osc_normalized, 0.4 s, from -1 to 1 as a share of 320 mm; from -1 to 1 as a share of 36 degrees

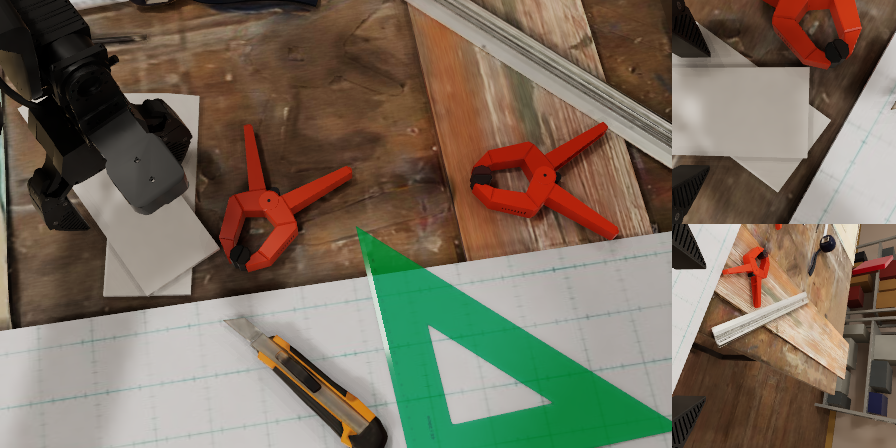R 271 -440 192, 76 33 -55, 38 -92 -2, 108. L 496 197 8, 0 0 -100, -45 89 0, 96. Camera 141 50 814, 34 -6 -94, -17 -99 0

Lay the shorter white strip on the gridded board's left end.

[0.000, 0.000, 0.000, 0.000, 0.000, 0.000, -1.00, 0.000, -0.001, -0.015, -0.007, -0.004, -0.003, -0.21]
